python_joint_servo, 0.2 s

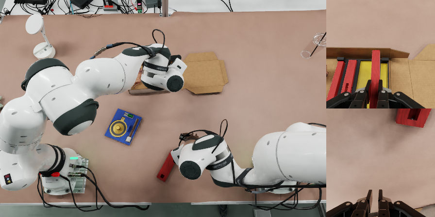R joints -34 -14 123 -145 -30 137 -45, 112 -128 93, 49 -17 -85, 34 94 1, 15. L joints -70 39 17 -103 56 147 -111, 488 1 86, 63 7 -77, 10 -99 -1, 16. Camera -91 14 1037, 34 1 -94, 0 -100 -1
right.servo_j([-0.592, -0.236, 2.148, -2.534, -0.527, 2.397, -0.788])
right.gripper.move(0.015)
left.servo_j([-1.228, 0.675, 0.294, -1.790, 0.974, 2.571, -1.930])
left.gripper.move(0.016)

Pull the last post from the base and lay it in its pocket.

right.servo_j([-0.592, -0.222, 2.145, -2.522, -0.516, 2.363, -0.795])
left.servo_j([-1.238, 0.697, 0.306, -1.762, 1.001, 2.583, -1.941])
left.gripper.move(0.000)
